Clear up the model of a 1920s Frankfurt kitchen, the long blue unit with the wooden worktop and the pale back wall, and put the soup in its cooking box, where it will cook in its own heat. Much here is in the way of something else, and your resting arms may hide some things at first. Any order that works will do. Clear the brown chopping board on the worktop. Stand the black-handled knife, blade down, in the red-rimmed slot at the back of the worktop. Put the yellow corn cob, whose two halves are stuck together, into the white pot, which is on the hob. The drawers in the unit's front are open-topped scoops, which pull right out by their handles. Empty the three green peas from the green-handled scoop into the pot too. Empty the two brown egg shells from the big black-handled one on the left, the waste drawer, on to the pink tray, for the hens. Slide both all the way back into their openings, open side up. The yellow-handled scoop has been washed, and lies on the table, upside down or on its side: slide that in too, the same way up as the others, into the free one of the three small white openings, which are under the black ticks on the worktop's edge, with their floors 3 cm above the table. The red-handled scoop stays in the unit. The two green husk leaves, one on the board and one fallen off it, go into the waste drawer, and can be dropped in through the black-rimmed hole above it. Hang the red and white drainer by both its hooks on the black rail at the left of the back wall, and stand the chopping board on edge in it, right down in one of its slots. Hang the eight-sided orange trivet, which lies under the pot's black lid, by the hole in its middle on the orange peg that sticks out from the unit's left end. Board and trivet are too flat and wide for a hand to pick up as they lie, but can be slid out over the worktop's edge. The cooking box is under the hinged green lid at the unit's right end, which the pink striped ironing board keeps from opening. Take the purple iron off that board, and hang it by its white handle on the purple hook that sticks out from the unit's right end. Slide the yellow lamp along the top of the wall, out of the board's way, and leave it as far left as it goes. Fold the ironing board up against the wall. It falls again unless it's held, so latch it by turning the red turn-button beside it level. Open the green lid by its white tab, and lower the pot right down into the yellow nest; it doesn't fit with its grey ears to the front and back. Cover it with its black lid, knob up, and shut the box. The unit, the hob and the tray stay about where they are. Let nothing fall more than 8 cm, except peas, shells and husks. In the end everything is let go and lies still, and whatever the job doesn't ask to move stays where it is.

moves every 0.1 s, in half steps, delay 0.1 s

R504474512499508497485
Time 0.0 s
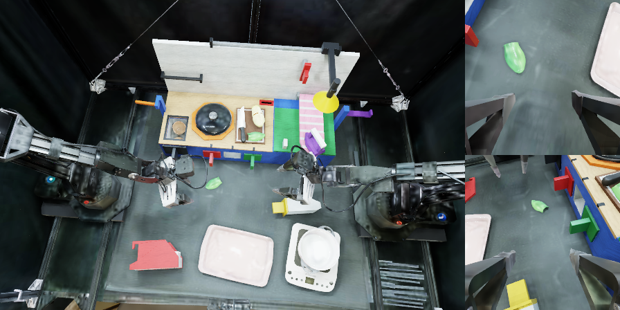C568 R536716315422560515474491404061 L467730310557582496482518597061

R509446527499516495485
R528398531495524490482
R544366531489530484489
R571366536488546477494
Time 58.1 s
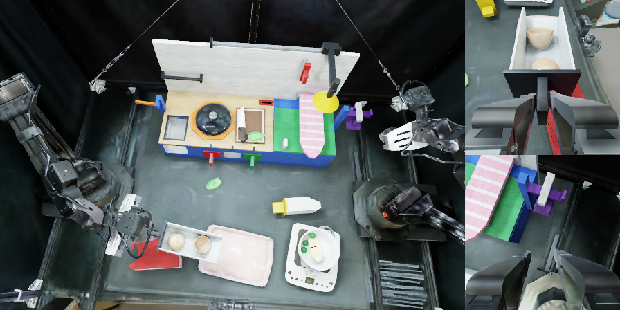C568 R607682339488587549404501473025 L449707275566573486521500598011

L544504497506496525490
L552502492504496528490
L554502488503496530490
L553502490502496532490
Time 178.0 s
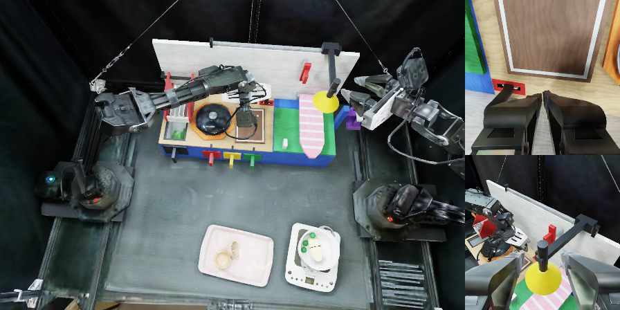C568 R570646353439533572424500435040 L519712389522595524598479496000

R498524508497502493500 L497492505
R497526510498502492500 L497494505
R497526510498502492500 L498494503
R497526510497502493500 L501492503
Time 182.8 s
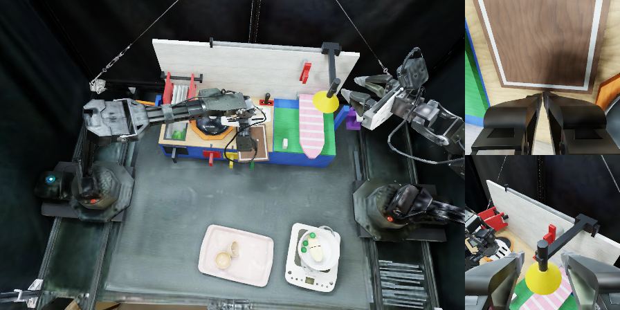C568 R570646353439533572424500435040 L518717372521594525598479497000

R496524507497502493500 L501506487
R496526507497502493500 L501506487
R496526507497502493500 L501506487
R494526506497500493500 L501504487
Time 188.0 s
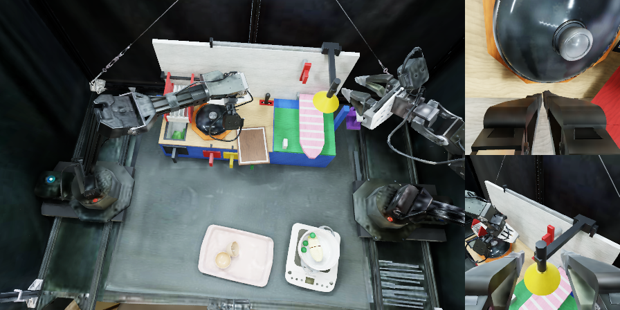C568 R570646354439533572423500436040 L489711390468589533594525523000

R494526506497500493500 L485512533504494500500
R495524509497502493500 L485504528
R496526507497502493500 L483498527
R497526510498502492500 L484496526
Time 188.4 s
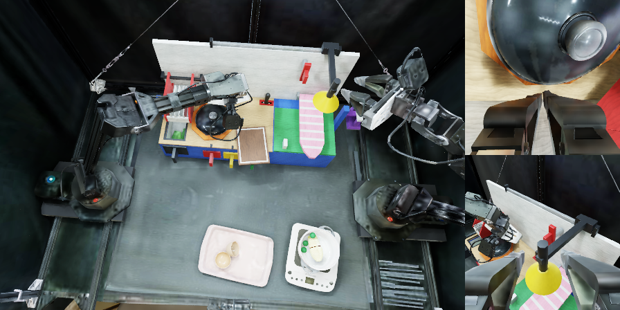C568 R570646353439533572424500435040 L489713392467588534593526524000

R496526507497502493500 L482496526
R496526507497502493500 L483496527
R496526507497502493500 L483496527
R496526507495502492500 L483494527
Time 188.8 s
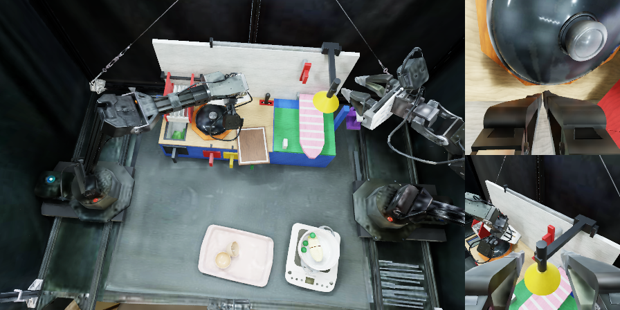C568 R570646354439532572424500435040 L489713392467588534593526524000

R494528506495500492500 L483496527
R496526507497502493500 L484492526
R495524509497502493500 L483494527
R495524509498502492500 L483494527
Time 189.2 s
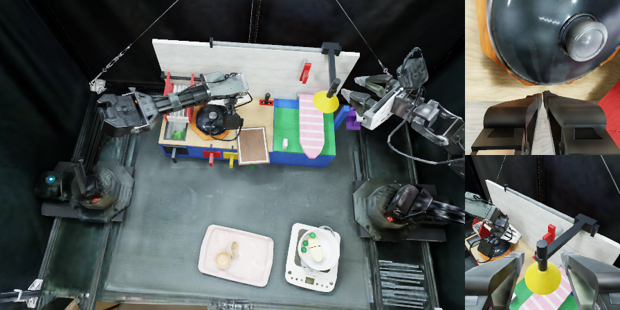C568 R570646353439533572424500435040 L488713392467588533593526524000

R496526507497502493500 L483494527
R496524507497500493500 L483494527
R494526506497500493500 L488496521
R495524509497502493500 L494496513
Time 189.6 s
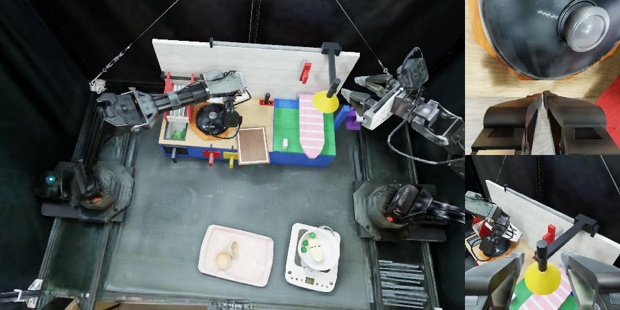C568 R570646353439533572424500435040 L487713394466588533593526526000

R497526510498502492500 L499496506
R496526507497502493500 L499496506
R496526507497502493500 L497502510
R496526507495502492500 L493510512
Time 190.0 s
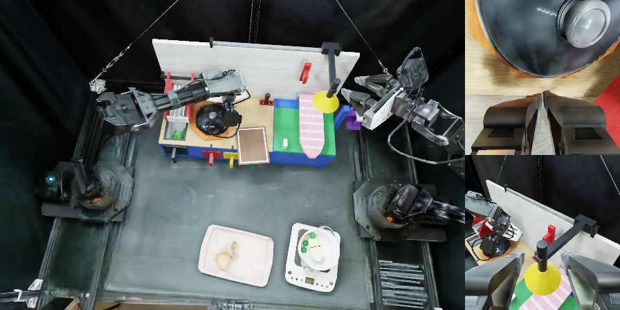C568 R570646353439532572424500435040 L487713394466588533593526526000

R496526507497502493500 L490516517
R496524507497502493500 L488520521502498501500
R496526507497502493500 L486522519
R494526506497500493500 L487520518501496503500
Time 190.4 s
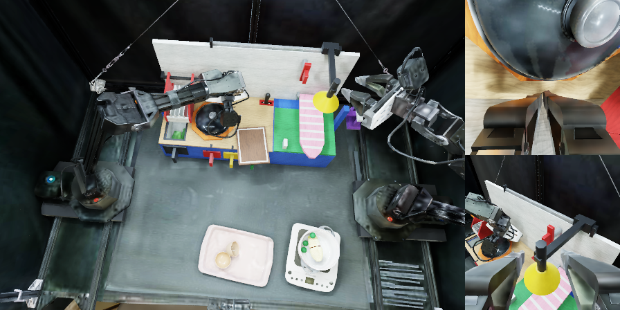C568 R570646354439533572423500436040 L486716396466588534593526526000

R494526506497500493500 L490512501
R494526506497500493500 L492508486
R498528508496502491500 L492506471
R498528508496502491500 L493504458
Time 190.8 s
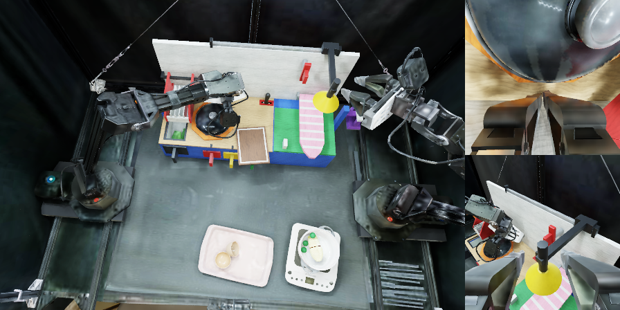C568 R570646353438532572424499435040 L485717396465587535592526528000

R498526508498502492500 L497506451497502501500
R495524509498502492500 L500506446
R495526509498502492500 L503504441
R495526509497502493500 L504506439
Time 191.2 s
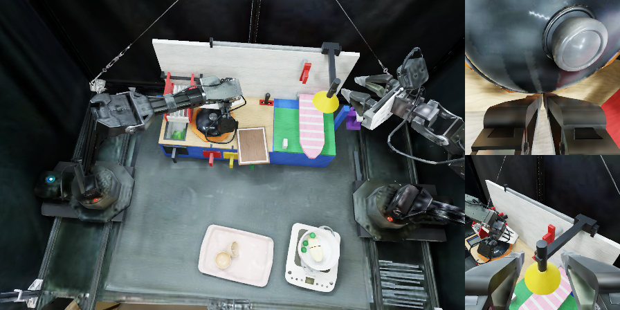C568 R570646354439533572424500435040 L483717391465587535592526530000

R496526507497502493500 L508504437497504498500
R494526506497502493500 L506504436497504498500
R494526506497500493500 L508504441496504500500
R492528505495500492500 L507504446496504500500
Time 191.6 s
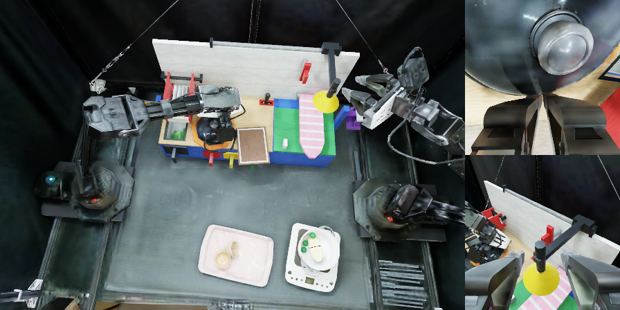C568 R570646354439532573423500436040 L482717383465587535592525530000

R494528506495500492500 L508504460496504500500
R496526507497502493500 L509504470496504500500
R497526510498502492500 L508504479
R496526507498502492500 L507504481
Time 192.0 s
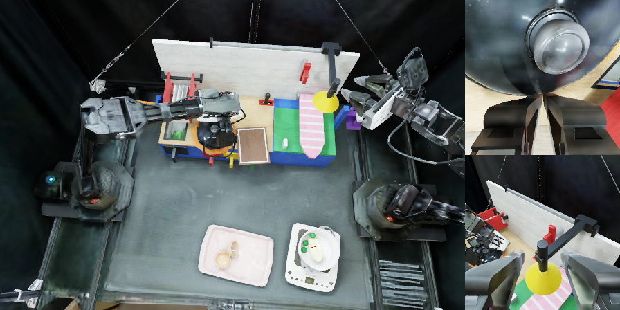C568 R570646353439533572424500435040 L482717380465587535592526529000

R496528507496502491500 L507504481
R496526507495502492500 L507504481
R494526506497500493500 L507504481
R494524506497500493500 L507504481
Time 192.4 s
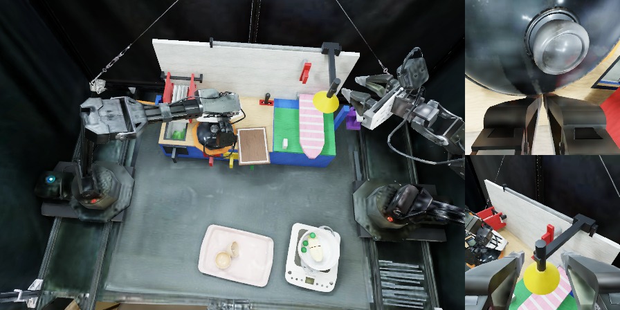C568 R570646354439533572423500436040 L482717380465587535592526529000

R494524506497500493500 L507504481
R495526509498502492500 L507504481
R497526510498502492500 L507504481
R497526510497502493500 L506504483
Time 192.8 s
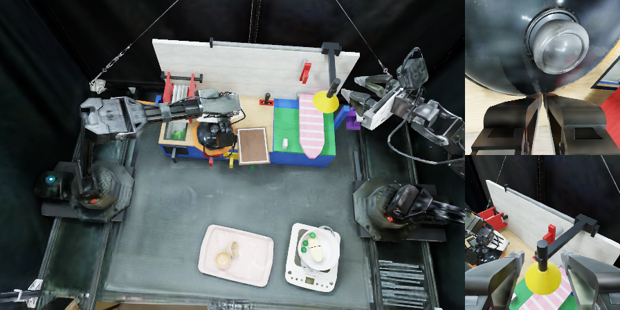C568 R570646353439533572424500435040 L482717379465587534592526529000

R496526507497502493500 L505504484
R498526508497502493500 L505504484
R496526507498502492500 L507504485
R496526507498502492500 L506504487
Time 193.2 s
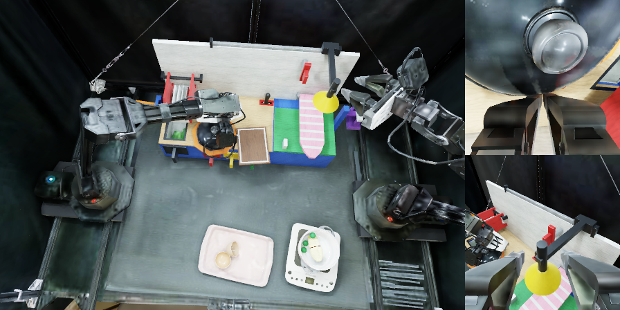C568 R570646353439532572424500435040 L482717379465587534592526529000

R496526507495502492500 L507504485
R494528506495500492500 L506504487
R494526506495500492500 L506504487
R496526507497500493500 L506504487
